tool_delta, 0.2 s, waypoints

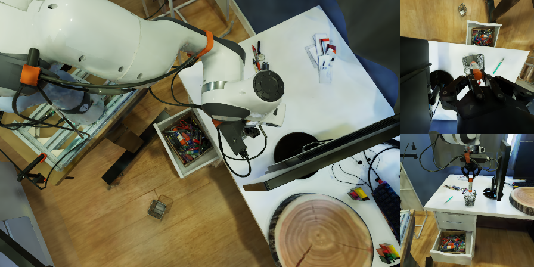R 138 821 205, -1 100 1, -53 -1 85, 27. Camera 1038, 0 98 21, 100 0 0

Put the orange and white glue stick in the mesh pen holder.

R491495548502500500474
